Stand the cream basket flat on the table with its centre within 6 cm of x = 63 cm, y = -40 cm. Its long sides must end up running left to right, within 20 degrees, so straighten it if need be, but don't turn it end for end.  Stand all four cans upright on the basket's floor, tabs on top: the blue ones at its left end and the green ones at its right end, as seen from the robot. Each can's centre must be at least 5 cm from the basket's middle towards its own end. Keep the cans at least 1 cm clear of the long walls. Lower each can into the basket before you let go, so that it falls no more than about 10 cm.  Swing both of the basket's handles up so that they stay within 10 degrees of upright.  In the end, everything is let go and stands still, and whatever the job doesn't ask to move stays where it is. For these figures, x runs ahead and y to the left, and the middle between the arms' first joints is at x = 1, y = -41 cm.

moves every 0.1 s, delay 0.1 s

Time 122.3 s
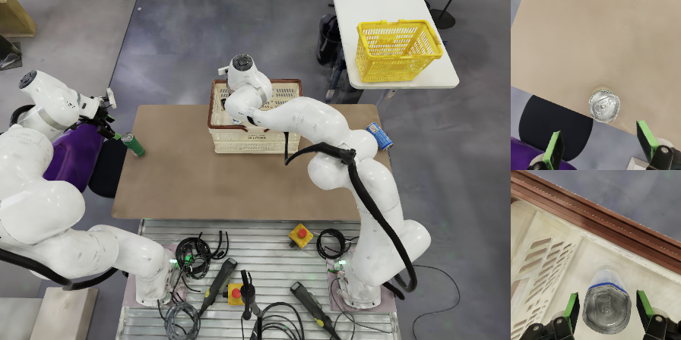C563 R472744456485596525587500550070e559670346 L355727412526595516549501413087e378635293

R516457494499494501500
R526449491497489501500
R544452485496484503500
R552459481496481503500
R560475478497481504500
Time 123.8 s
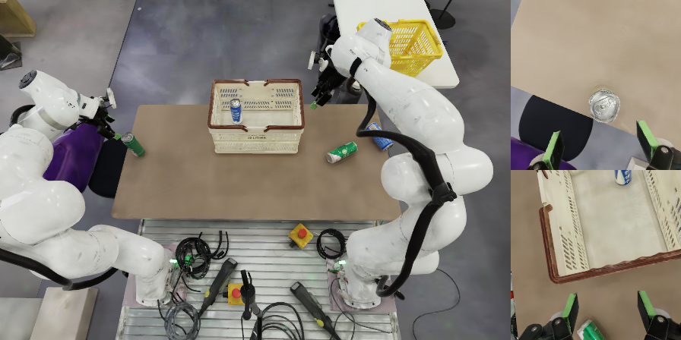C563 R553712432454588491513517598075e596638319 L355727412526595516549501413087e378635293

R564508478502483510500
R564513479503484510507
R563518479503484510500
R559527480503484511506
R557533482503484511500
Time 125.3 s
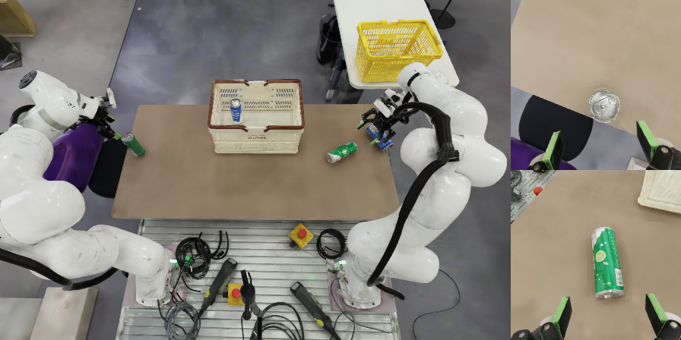C563 R608750415435570469457500590087e616649336 L355727412526595516549501413087e378635293

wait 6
R494506498500499500500
R487512497
R479525495501497500500
R476531493501496500500
R482528494
R489521496
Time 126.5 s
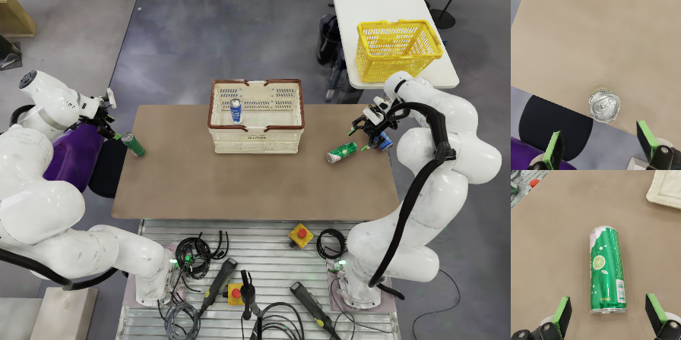C563 R600760412437570466453501588087e615650337 L355727412526595516549501413087e378635293

R493514497
R491515496
R493512498
R496507499
R498501500500500501460
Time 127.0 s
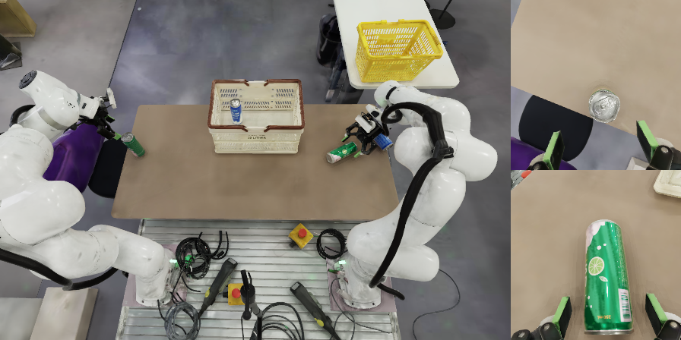C563 R596768410438570466452501588087e614651339 L355727412526595516549501413087e378635293

R499500500500500500460
R499500501500500500460
R499500501500501500460
R499500500500500500460
R499499500500500501460
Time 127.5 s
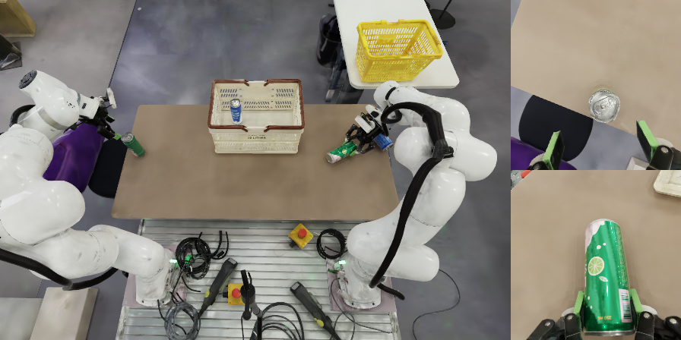C563 R596769410438570466453501588053e614651339 L355727412526595516549501413087e378635293

R500499500500500501460
R500499500500500500460
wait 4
R500496500
R500492500
R499479500500501498490
R499468500500501496490
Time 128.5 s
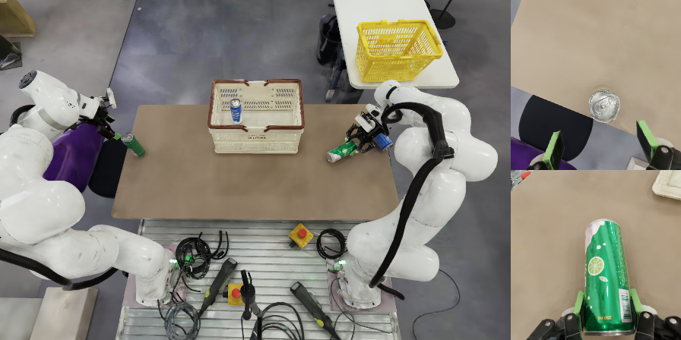C563 R596766411438571466453501588053e613649337 L355727412526595516549501413087e378635293

R497449500501502487490
R495439499502504478490
R488432501504506473490
R485433502504507472490
R483438506504507472490
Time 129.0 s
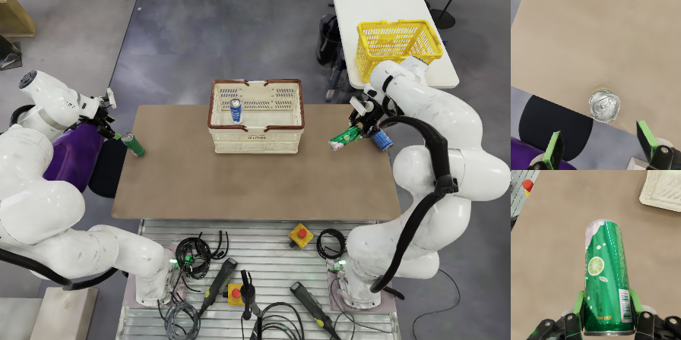C563 R593737412462589474462510592053e603638318 L355727412526595516549501413087e378635293

R479439509505507472490
R470441511506508473490
R465443512507508473490
R457451516507508473490
R451457519508509473490
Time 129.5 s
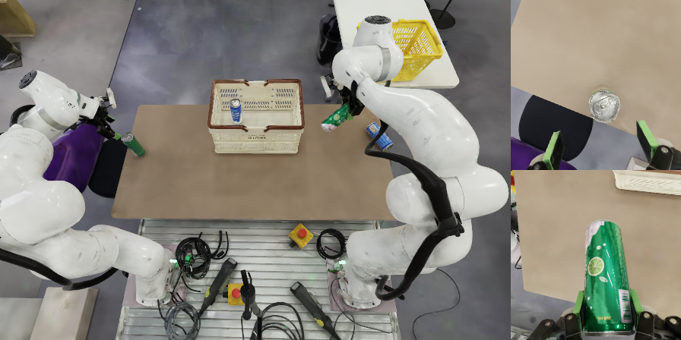C563 R578706416508599489482512598053e593635307 L355727412526595516549501413087e378635293

R445466523509508474490
R443470524510508474490
R441475523511508475490
R440479524511507475490
R450493521508505482490
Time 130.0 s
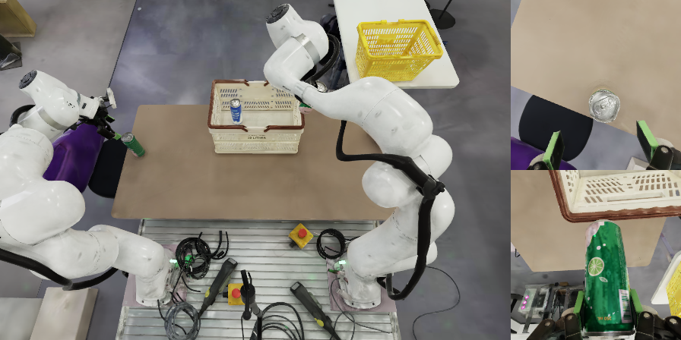C563 R548690426551586504499496600053e581643325 L355727412526595516549501413087e378635293

R459504517505503489490
R481509510502501496490
R493509504
R500506500
R500503501
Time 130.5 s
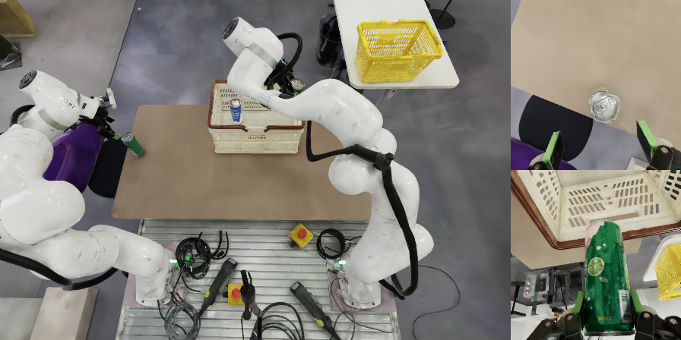C563 R534693431563577507502490599053e566656338 L355727412526595516549501413087e378635293

hold
hold
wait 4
R499507500 L504508498
R499514501499500499490 L507516496
R498532503497500497490 L509528497
